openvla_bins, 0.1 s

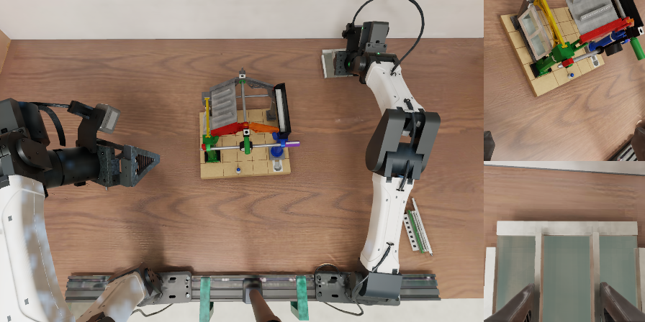R 319 -317 913, -6 -36 93, 100 -7 4, 42. L -199 -11 551, 59 -15 79, 80 17 -57, 92. Camera 784, 0 -33 -94

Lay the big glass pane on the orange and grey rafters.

128 125 120 129 128 128 0 128 128 128 128 128 128 255
